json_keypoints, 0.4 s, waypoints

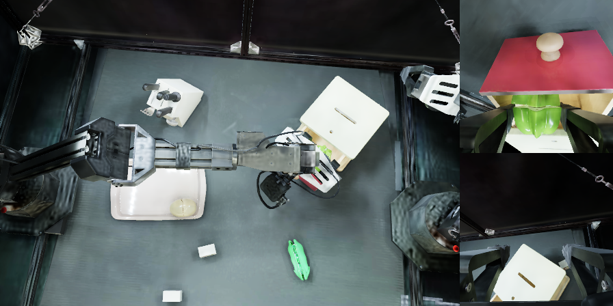R 227 -329 297, 74 22 -63, 3 -95 -30, 63. L 125 -194 93, 31 -40 -86, 71 70 -7, 49. Camera -151 -3 911, 31 2 -95, 9 -100 1
{"right": {"points": [137.5, -356.1, 372.9, 225.2, -289.8, 309.3, 227.9, -368.6, 284.7]}, "left": {"points": [88.0, -146.2, 196.4, 149.6, -169.5, 90.2, 100.7, -218.2, 95.1]}}

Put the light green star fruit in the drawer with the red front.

{"right": {"points": [137.5, -356.1, 372.8, 225.1, -289.8, 309.3, 227.8, -368.5, 284.6]}, "left": {"points": [91.6, -147.7, 185.8, 150.5, -170.9, 78.9, 105.4, -216.9, 83.6]}}
